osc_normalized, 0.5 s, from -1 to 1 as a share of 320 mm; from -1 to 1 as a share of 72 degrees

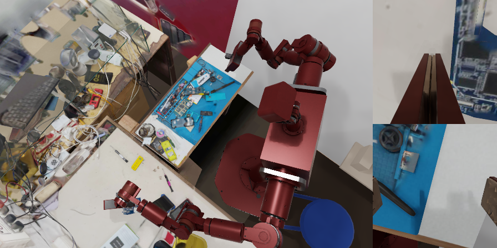R 333 -425 111, 24 0 -97, -2 -100 -1, 74. L 628 496 26, 24 11 -97, -87 -43 -26, 0. Camera 298 379 1438, 10 -28 -96, -94 -35 0

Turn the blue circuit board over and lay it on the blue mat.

[0.000, 0.000, 0.000, 0.000, 0.000, 0.000, -1.00, 0.001, 0.002, -0.014, 0.000, 0.000, 0.000, 1.00]
